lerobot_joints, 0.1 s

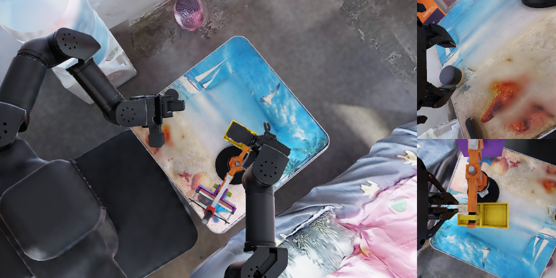R joints -67 -37 89 -85 7 26 71, 513 -170 196, 3 4 -100, 93 37 4, 6. L joints -63 41 -123 -112 -27 54 -38, 400 164 64, 43 2 -90, -69 65 -32, 79. Camera 313 -153 1497, 7 9 -99, 78 -62 0
{"right_j1.pos": -67.2, "right_j2.pos": -36.9, "right_j3.pos": 88.9, "right_j4.pos": -84.7, "right_j5.pos": 6.6, "right_j6.pos": 26.4, "right_j7.pos": 70.8, "right_grip.pos": 6, "left_j1.pos": -62.7, "left_j2.pos": 40.5, "left_j3.pos": -122.5, "left_j4.pos": -111.8, "left_j5.pos": -27.5, "left_j6.pos": 54.4, "left_j7.pos": -38.4, "left_grip.pos": 75}

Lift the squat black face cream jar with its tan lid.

{"right_j1.pos": -67.2, "right_j2.pos": -36.9, "right_j3.pos": 88.9, "right_j4.pos": -84.7, "right_j5.pos": 6.6, "right_j6.pos": 26.4, "right_j7.pos": 70.8, "right_grip.pos": 6, "left_j1.pos": -63.9, "left_j2.pos": 39.7, "left_j3.pos": -123.2, "left_j4.pos": -111.2, "left_j5.pos": -27.0, "left_j6.pos": 53.9, "left_j7.pos": -40.7, "left_grip.pos": 76}
